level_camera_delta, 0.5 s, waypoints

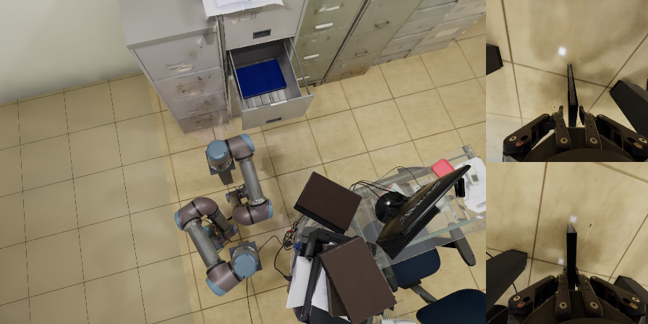R -187 2102 -15, 26 95 15, -49 0 87, 18. L -47 2109 71, -48 83 -28, 50 0 -87, 37. Camera 2306, 0 97 24, 100 0 0

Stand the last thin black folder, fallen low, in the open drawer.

R500500501500500500522 L493512496500500500494
